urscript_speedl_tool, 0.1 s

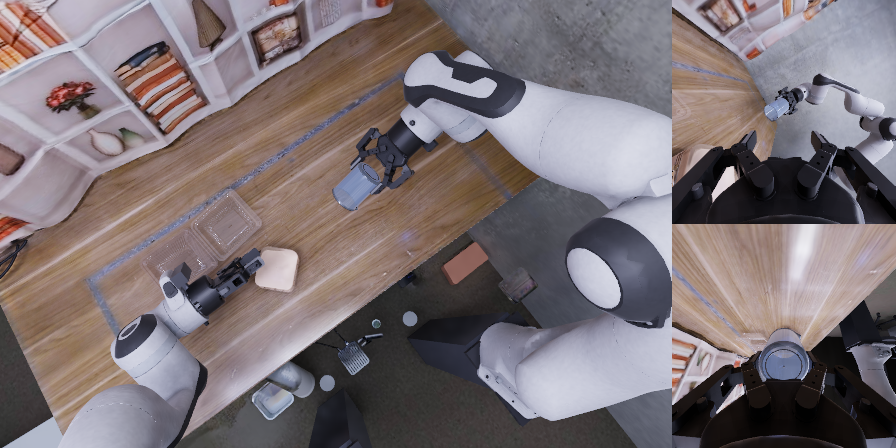R 67 855 334, -63 62 -47, 60 2 -80, 65. L -168 846 149, 79 0 61, 28 -89 -36, 85. Camera 1042, 0 97 25, 100 0 0

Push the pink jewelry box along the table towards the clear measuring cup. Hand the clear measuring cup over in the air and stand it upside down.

speedl(in_tool([0.128, -0.002, -0.033, -0.02, 0.58, 0.00]), a=5) # right
rq_move(181) # right
speedl(in_tool([-0.005, -0.002, -0.004, 0.04, -0.02, 0.03]), a=5) # left
rq_move(1) # left
